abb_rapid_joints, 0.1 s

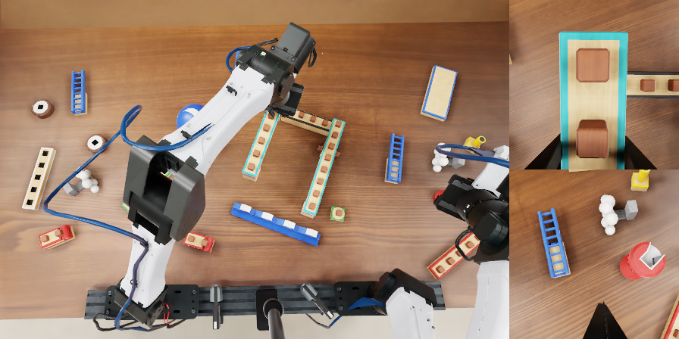R joints -31 49 47 -53 -2 -2, 202 -364 193, 50 -27 -82, -47 -89 1, 0. L joints -35 129 115 -57 -5 -13, 435 -34 127, 33 -13 -93, -36 -93 0, 31. Camera 61 29 780, 30 -1 -95, -2 -100 0
T_ROB_R: MoveAbsJ [-30.7,48.8,46.7,-53.0,-1.9,-2.5], vmax, fine, tool0;
T_ROB_R: g_MoveTo 0.0;
T_ROB_L: MoveAbsJ [-34.8,128.9,115.4,-56.6,-5.2,-12.6], vmax, fine, tool0;
T_ROB_L: g_MoveTo 31.1;

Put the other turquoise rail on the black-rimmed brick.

T_ROB_L: MoveAbsJ [-36.5,128.8,110.9,-54.1,-6.5,-14.7], vmax, fine, tool0;
T_ROB_L: g_MoveTo 0.0;
